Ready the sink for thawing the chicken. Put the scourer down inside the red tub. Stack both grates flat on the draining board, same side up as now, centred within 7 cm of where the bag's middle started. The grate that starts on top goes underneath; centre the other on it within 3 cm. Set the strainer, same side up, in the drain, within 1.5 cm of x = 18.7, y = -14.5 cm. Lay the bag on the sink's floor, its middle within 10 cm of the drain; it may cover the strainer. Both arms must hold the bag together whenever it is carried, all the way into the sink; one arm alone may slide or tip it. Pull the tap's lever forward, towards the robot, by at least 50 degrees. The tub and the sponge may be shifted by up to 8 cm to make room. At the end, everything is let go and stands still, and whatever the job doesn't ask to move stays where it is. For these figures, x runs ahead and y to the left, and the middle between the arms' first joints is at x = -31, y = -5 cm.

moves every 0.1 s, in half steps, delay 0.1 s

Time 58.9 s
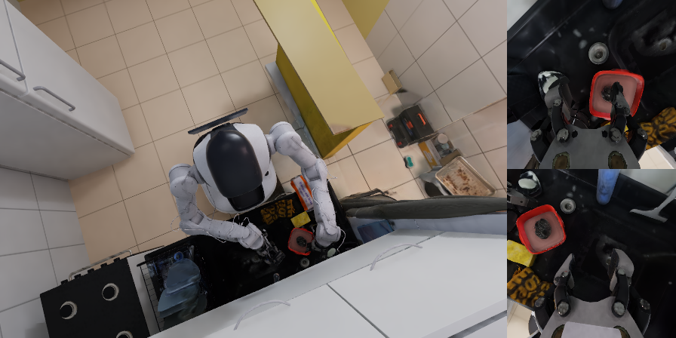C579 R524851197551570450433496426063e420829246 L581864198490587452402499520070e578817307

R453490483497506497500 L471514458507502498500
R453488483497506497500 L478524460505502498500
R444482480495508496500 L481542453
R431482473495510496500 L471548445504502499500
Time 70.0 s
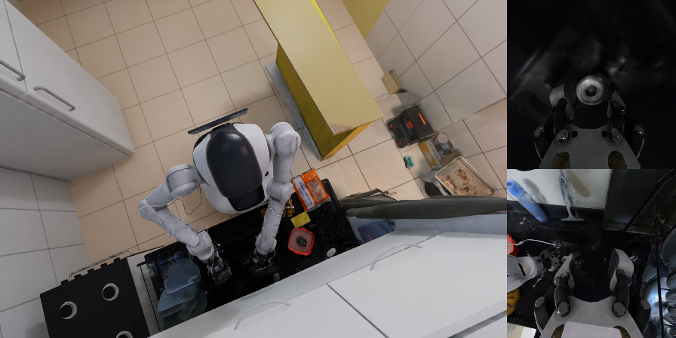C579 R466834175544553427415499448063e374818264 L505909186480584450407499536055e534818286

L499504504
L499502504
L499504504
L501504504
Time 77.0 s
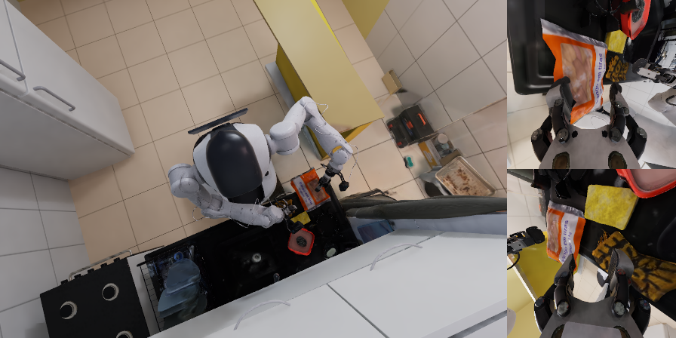C579 R558865261558580515437556446063e447835266 L597865293467572439441434454067e566805389

R525512543526504499500 L530526570e496468524
R518508528515504499500 L523518549
R518510532519504500500 L514504520
R525510543524506498500 L508496503
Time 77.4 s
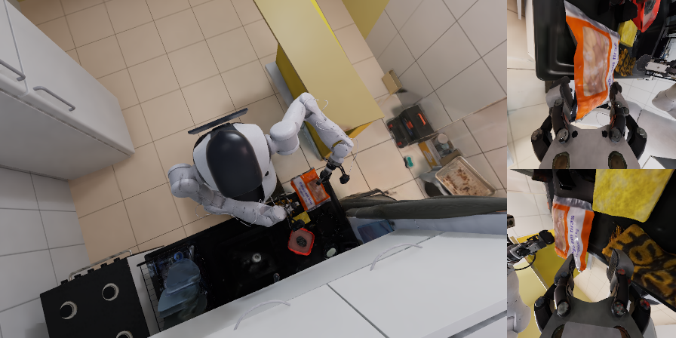C579 R562867268559577524436563457063e450836271 L600869302467572439442434452067e566801392

R525512543524506498500 L506496502e509482505
R514508526515502501500 L506496502e511480506
R510504519511502500500 L503498503
R511504521513502500500
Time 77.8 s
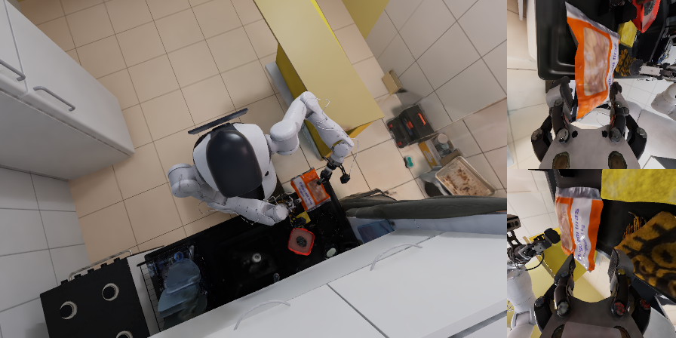C579 R565868274560573532435568466063e453836276 L600869302468572439442434452067e567800392

R513506524513502500500
R511504517511502500500
R509502516509502499500e502498501
R508504513508502501500e501498498
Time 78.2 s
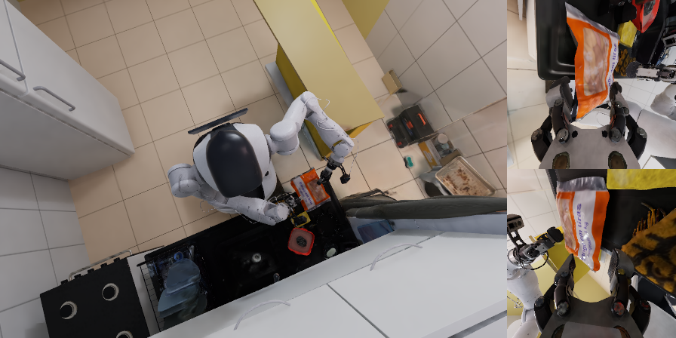C579 R568869278562570537435571473063e455835278 L600869302468572439442434452067e567799393

R506506513506502502500 Le508486503
R507504511506502500500 Le508486503
R507500511507500498500 L497502503
R504502506
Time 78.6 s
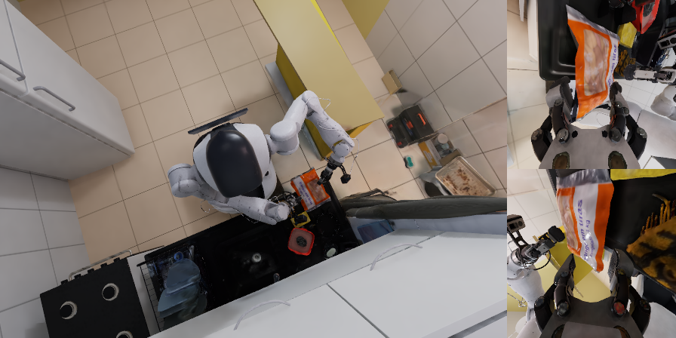C579 R569870280561568539435572476063e455835278 L601868302468572439442434452067e568798393

hold
hold
hold
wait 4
R510514508 L494514487
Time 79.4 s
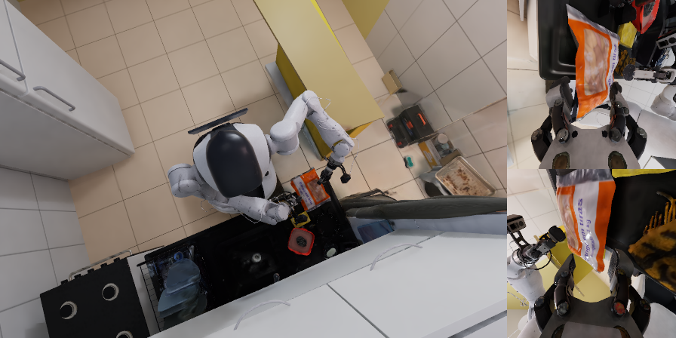C579 R569870280562568540435572477063e456835279 L601868302468572439442434452067e568798393

R519524513 L489526479
R520526516 L489526479
R517520512499502502500 L492522482
R510512508 L494514487
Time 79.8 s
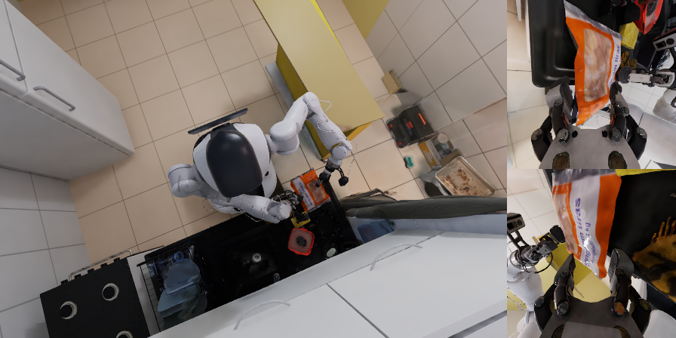C579 R573874282562568539435572477063e458834280 L599873298468572439442434452067e569800391

R508510507e502498490 L495510490
R508510507e501498485 L497510490
R506510506 L493512489
R508510507 L493512489
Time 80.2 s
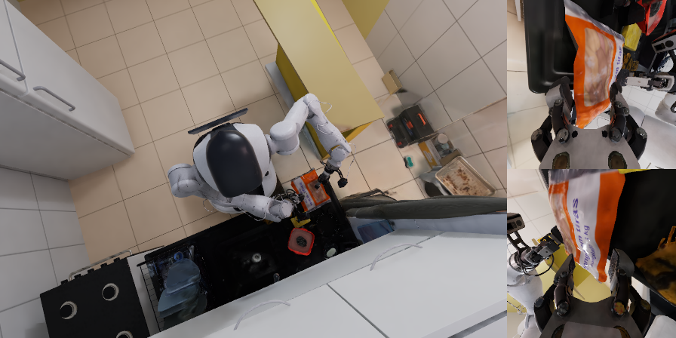C579 R574876284562569539434572478064e459833280 L598875297468572439442434452068e569801390

R510508508 L493510489
R510506508 L493510489
R507502505 L494506494
R505496504e499498485 L493502495
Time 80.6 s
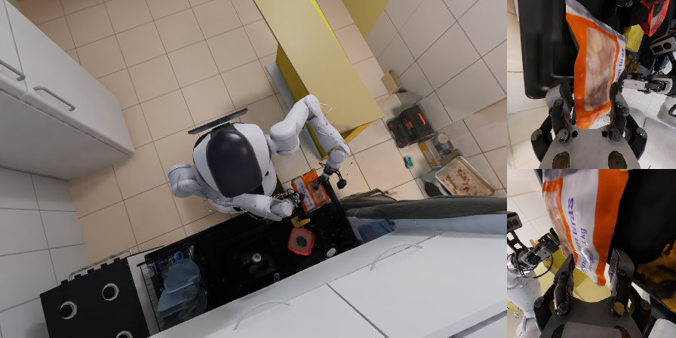C579 R576878284561569538434571477064e460833279 L598877295469573439442434452068e570802389

R503496503e497500484 L494500498
L494500498
L494500498
L494500498
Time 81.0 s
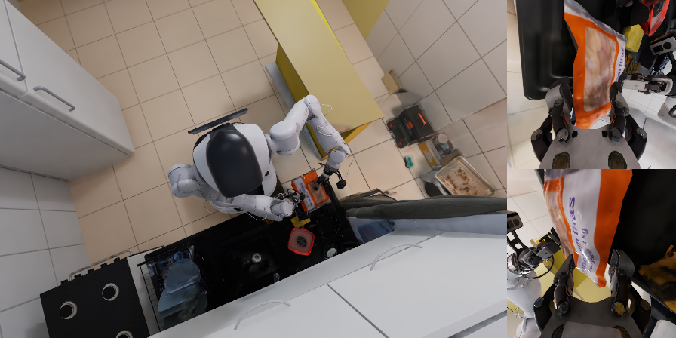C579 R576878285561569538434571477064e460833278 L597877295468573439442434452068e570802389

L496500499
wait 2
R500498500501500498495 L498500499500500500495
R500498500501500498495 L498500499500500500495
R502498501500500500495 L498500499500500500492
R503496503500500500492 L499500497500500500492
R503496503501500498495 L499498497500500500492
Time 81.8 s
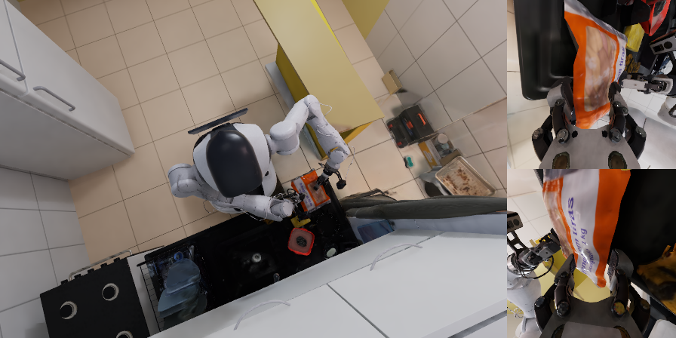C579 R575879284561569538434571477060e460833278 L598877295469573439442435451061e570802389

R503496503501500498492 L499498497500502500492
R503496503501498498492 L497498497498502499492
R504496501501498498492 L497496497497502501492
R504494501501500498492 L495496496497502501492
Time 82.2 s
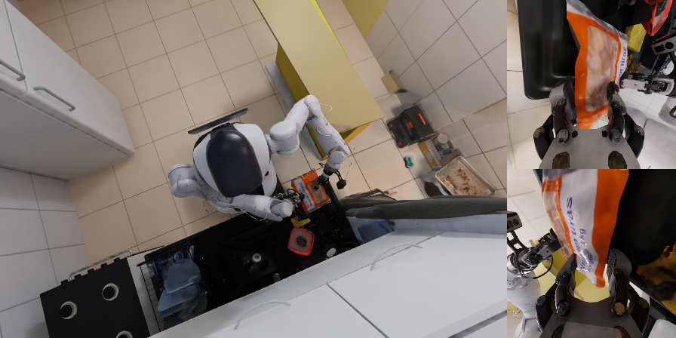C579 R575879284561569539434571477056e460833278 L598877296469573440442435451056e570802389

R503494503501500498495 L495496496499500502495
R503494503501500498495 L495496496499500502495
R504494501501500498506 L495496496498502499506
R504494501 L495496496
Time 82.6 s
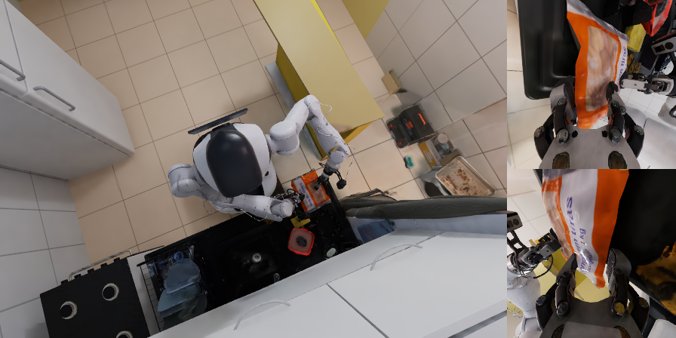C579 R575879284561569539434571477055e460833278 L598877296469573440442435451055e570802389

R504494501 L495496496
R503494503 L495496496
R503494503 L495496496
R504494501 L495496496
R504494501 L495496496
R503494503 L495496496
R503494503 L495496496
R504494501 L495496496
R504494501 L495496496
R503494503 L495496496
R503494503 L495496496
R502486505 L494486498
R501476509 L493476502
R497462509492504493500 L490462498491506497500
R493452508483508489500 L487456495481510493500
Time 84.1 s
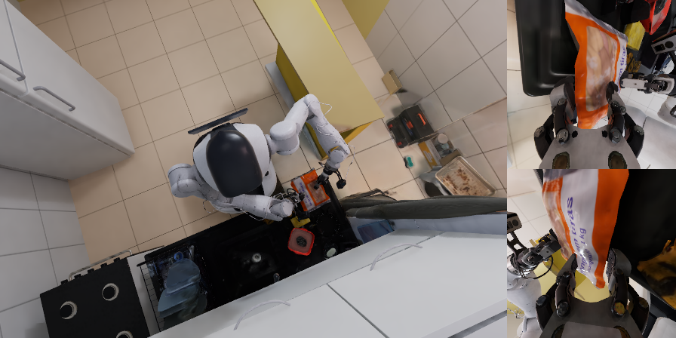C579 R574876285562570536434571477055e458834279 L597875296468573439440435453055e568801391

R488450510479510486500 L486454493476512491500
R487452512478510486500 L486454493476512489500
R494466511487506489500 L491468495486506493500
R500482511498500495500 L497484497494502498500
